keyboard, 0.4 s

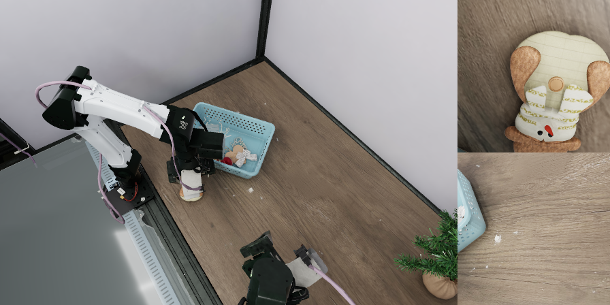R 108 591 125, 34 60 72, 59 46 -67, 94. L -104 740 377, 2 100 -3, -98 1 -22, 87. Camera 832, 0 84 54, 100 0 0

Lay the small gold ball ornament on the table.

L> d21 r27 w33 k1 q16 j2
